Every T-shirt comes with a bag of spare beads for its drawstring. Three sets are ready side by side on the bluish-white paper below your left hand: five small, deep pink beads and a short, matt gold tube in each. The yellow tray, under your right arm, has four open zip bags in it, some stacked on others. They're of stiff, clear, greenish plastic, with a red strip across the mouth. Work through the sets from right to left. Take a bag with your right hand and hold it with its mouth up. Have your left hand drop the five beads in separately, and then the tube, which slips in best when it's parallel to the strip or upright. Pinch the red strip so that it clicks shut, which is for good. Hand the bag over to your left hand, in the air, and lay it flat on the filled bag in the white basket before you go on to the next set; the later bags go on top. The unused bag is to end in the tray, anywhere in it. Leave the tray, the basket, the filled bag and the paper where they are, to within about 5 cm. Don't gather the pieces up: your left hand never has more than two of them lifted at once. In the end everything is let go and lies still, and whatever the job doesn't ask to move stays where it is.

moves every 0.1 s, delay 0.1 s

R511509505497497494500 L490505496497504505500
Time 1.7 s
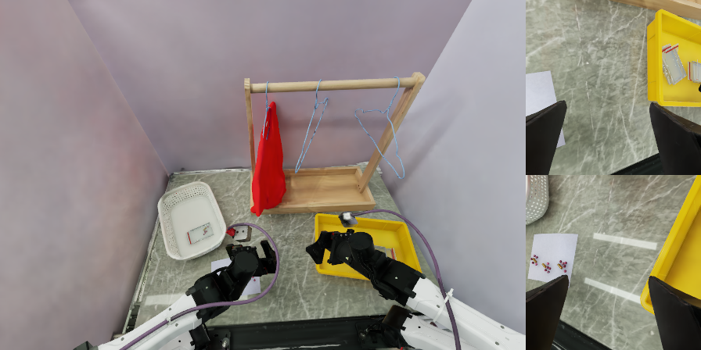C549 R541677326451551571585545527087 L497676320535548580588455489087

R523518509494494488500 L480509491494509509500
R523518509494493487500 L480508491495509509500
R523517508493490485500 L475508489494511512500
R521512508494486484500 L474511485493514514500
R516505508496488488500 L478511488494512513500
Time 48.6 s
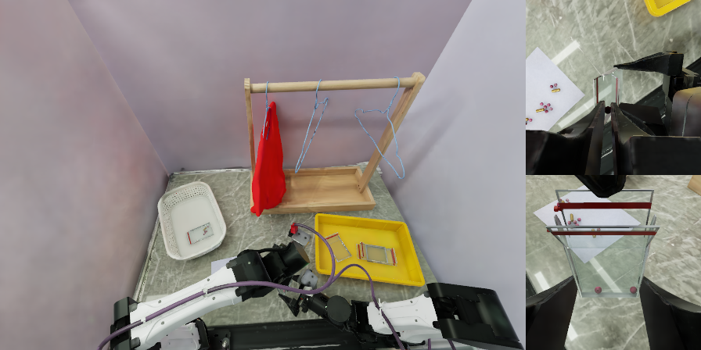C549 R512695300420519556557499582066 L513671303534582546582498443006

L484490502498503502518
L470492504496506504500
L458494506494508505500
L452501506493511506500
L452512502491515508500
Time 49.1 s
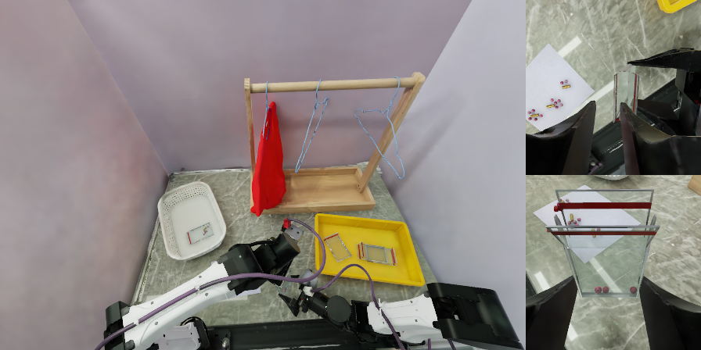C549 R512695300420519556557499582066 L506670307533583544582498443025

L456522499490517509500
L465531499490518510500
L473536500490518508500
L479536501491518507500
L488538504492516505500
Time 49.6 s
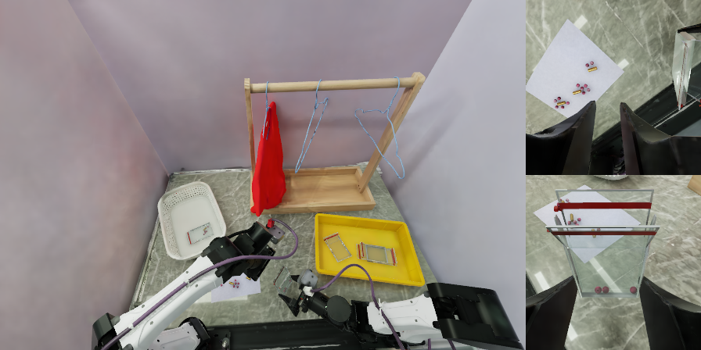C549 R512695300420519556557499582066 L490680309527591532575501434025

L495540508494516504500
L500542508494515503500
L501543510495514503500
L502542512496513502500
L502540512496512502500
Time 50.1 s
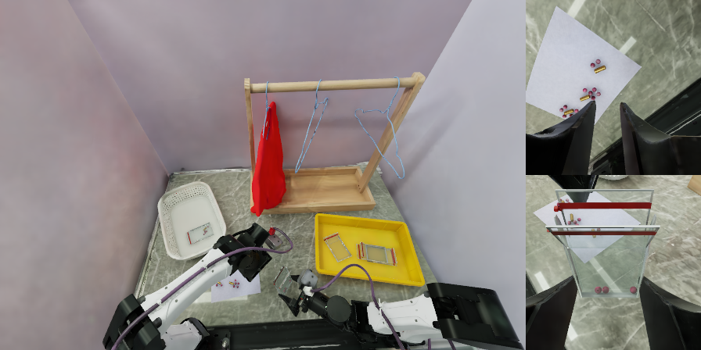C549 R512695300420519556557499582066 L486697311521596520566501425025

L503527509497509500500
L503522508498508499500
L503519507498508499500
L501520506497507500500
L500521504496506500500
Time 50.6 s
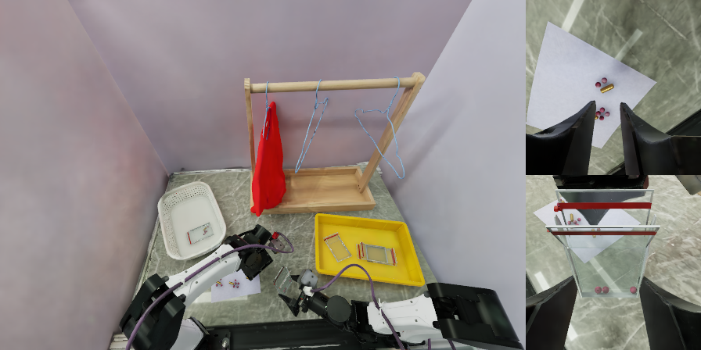C549 R512695300420519556557499582066 L486708315518597516559502419025

L499517502496506500500
L500510501497505499500
L501508500497504499500
L500508499497504499500
L499510499496504499500
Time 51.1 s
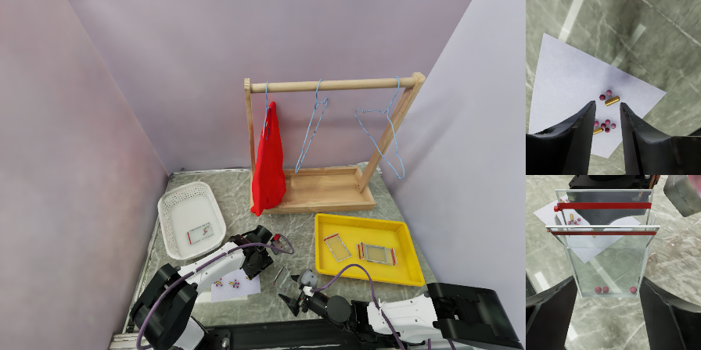C549 R512695300420519556557499582066 L486713317517597515556503417025

L498511498496504500500
L498511499496504500500
L499508498496503499500
L499505498496503499500
L499503497496502499500
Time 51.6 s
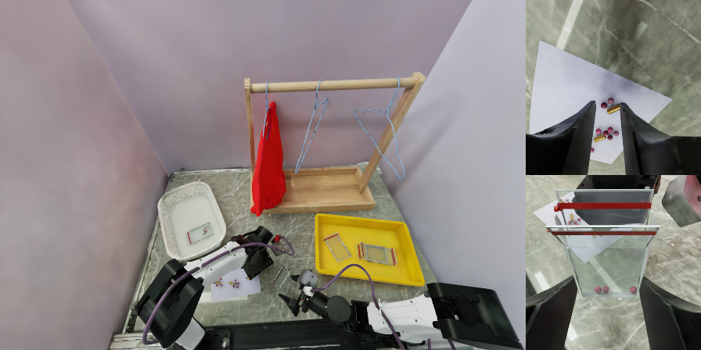C549 R512695300420519556557499582066 L486716317516598514554503416025

L499502497496502499500
L499502497496502499500
L499501497497502498500
L499501497497501498500
L500500497
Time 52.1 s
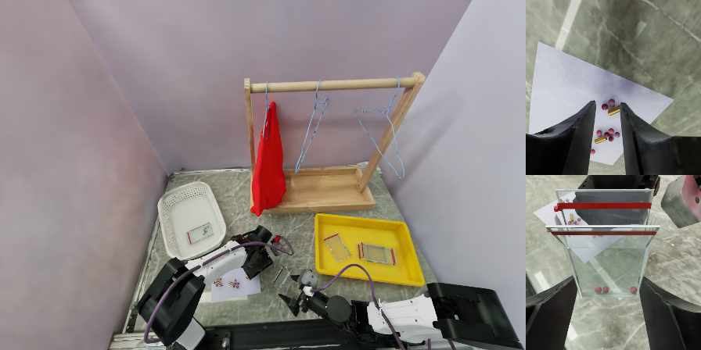C549 R512695300420519556557499582066 L485717317517598512554501416025

L500500496
L500500497
L499500497
L498500498
L498500498
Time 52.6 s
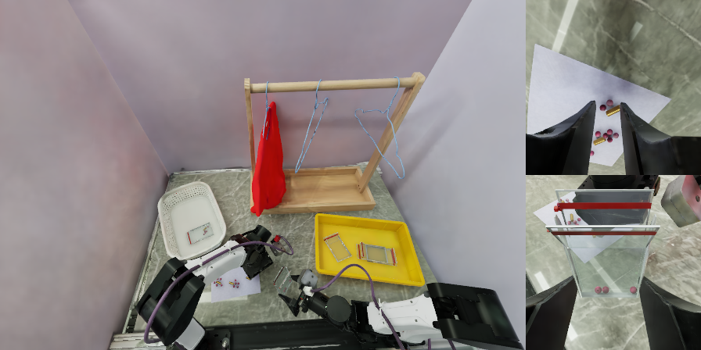C549 R512695300420519556557499582066 L486717317518598511553499415025

L498500498
L498500499
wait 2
L500503499
L500506499
L500505499
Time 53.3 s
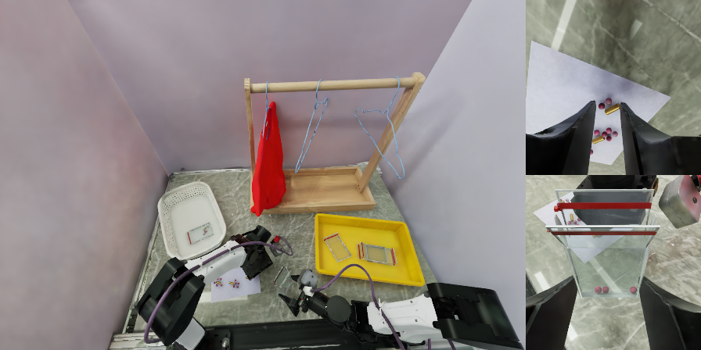C549 R512695300420519556557499582066 L485717316518598510553499415025

L502506502
L504507504
L505507505
L505506505
L505505505
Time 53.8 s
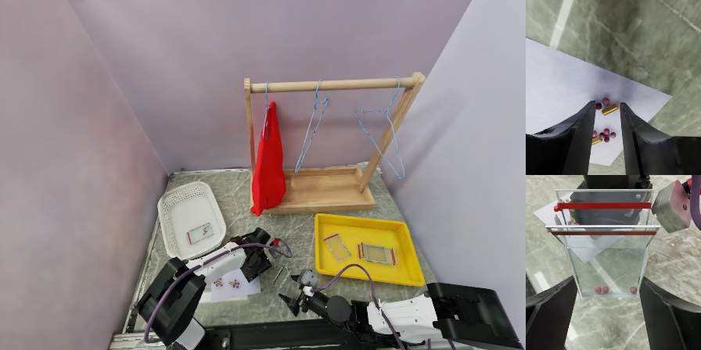C549 R512695300420519556557499582066 L484719315517598509553498415025

L504504505
L504503505
L504501504
L503501503
L502500501
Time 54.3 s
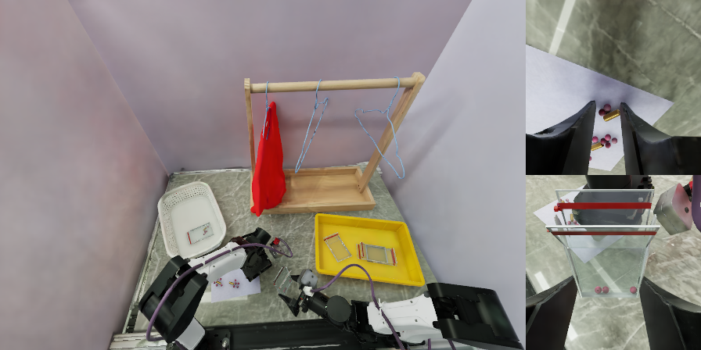C549 R512695300420519556557499582066 L485720316518598510553499415025

hold
hold
hold
L500500499500500501475
L500500500500500501475
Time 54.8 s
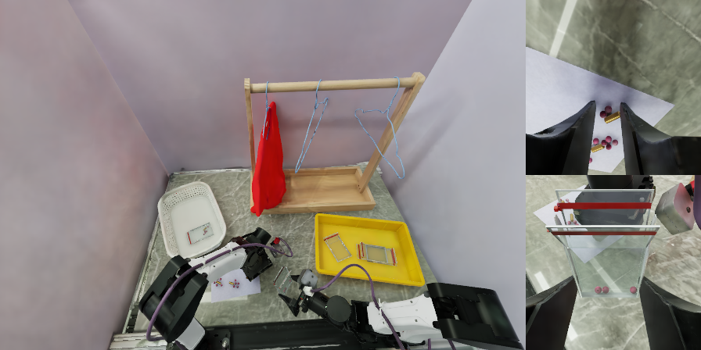C549 R512695300420519556557499582066 L485720316518598510553499415020

L499500500500500501485
L499500500500500501495
L499499500500500501495
L500499500500500501495
hold
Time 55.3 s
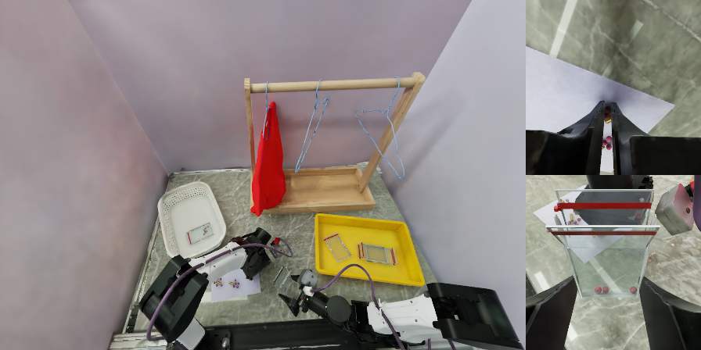C549 R512695300420519556557499582066 L485720316518598511553500415006

hold
L500476496501497498495
L501452493502495496495
L504430488505492492495
L508416488508489489495
